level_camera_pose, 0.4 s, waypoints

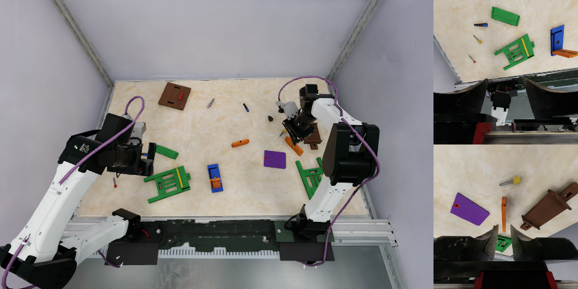R 309 799 455, -9 99 14, 84 0 54, 28. L -274 656 276, 5 92 39, 99 0 -14, 87. Camera 862, -2 88 48, 100 3 0
R577700364491599514584500554028 L432664319505592539599500486087

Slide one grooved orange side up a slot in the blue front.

R577704364491599514585500553028
